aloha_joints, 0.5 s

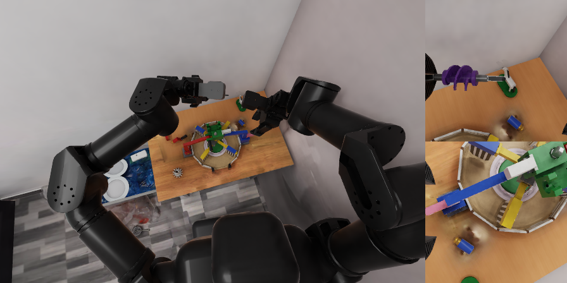R joints 15 -177 -5 -113 -114 8 41, 445 -151 173, 11 26 -96, 94 -35 2, 52. L joints -113 34 -92 -97 29 42 -57, 569 23 251, 37 -40 -84, -85 22 -48, 5. Camera 163 52 908, 31 -4 -95, -15 -99 -1
[-1.967, 0.597, -1.599, -1.701, 0.507, 0.724, -0.989, 0.05, 0.265, -3.084, -0.086, -1.978, -1.998, 0.131, 0.718, 0.55]

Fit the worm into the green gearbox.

[-2.023, 0.625, -1.562, -1.848, 0.580, 0.989, -0.931, 0.00, 0.265, -3.084, -0.086, -1.978, -1.998, 0.131, 0.718, 0.55]
